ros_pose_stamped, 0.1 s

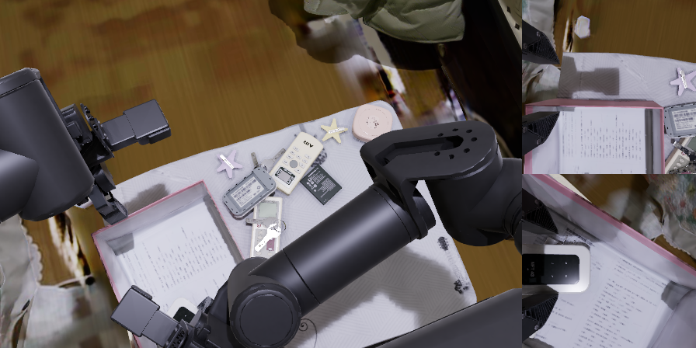R 195 158 69, 20 19 -96, 66 -75 -1, 71. L 417 220 153, -1 0 -100, -98 -19 1, 58. Camera 159 55 905, 29 -9 -95, -29 -96 0
right_pose: {position: {x: 0.1946, y: 0.1577, z: 0.0693}, orientation: {x: -0.927, y: -0.348, z: -0.129, w: 0.053}}
right_gripper: {position: 0.0707}
left_pose: {position: {x: 0.4174, y: 0.2199, z: 0.1532}, orientation: {x: 0.772, y: -0.636, z: -0.004, w: 0.001}}
left_gripper: {position: 0.0579}

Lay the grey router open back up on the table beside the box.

right_pose: {position: {x: 0.1936, y: 0.1566, z: 0.0745}, orientation: {x: -0.927, y: -0.348, z: -0.130, w: 0.053}}
right_gripper: {position: 0.0718}
left_pose: {position: {x: 0.4172, y: 0.2199, z: 0.1531}, orientation: {x: 0.772, y: -0.636, z: -0.004, w: 0.001}}
left_gripper: {position: 0.0590}
